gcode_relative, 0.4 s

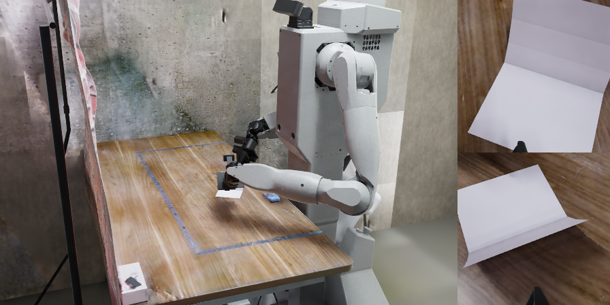R 244 -228 73, 63 47 -62, 60 -80 0, 0. L 341 -87 67, -17 -80 -58, -98 21 0, 0. Camera 975 1633 873, -33 -88 -34, -94 35 0

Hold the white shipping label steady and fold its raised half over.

T1 G91 G1 X11.2 Y5.3 Z-13.8 A-0.2 B-0.1 C5.6 S0.0
T2 G91 G1 X-6.2 Y-9.1 Z-20.4 A-0.1 B-0.1 C0.0 S0.0
